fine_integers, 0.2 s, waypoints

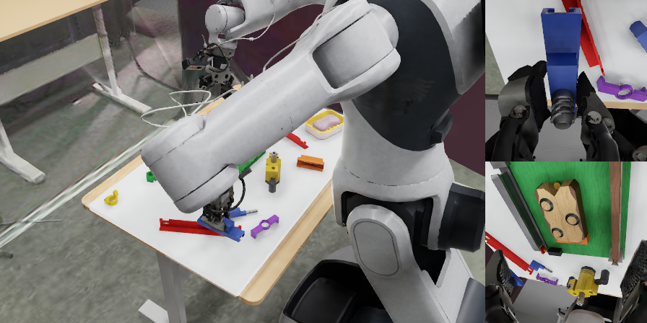R 509 -70 146, 0 33 -94, -26 -91 -32, 110. L 244 258 76, -1 1 -100, 7 -100 -1, 24. Camera -219 846 883, 43 -64 -64, -83 -56 0
50882,-6999,14556,-27849,3642,548,10975,24358,25810,7556,-31277,-1021,88,2376

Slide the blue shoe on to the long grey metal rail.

50897,-7018,14557,-27857,3631,533,10960,25921,22214,7648,-31327,-655,-9,0
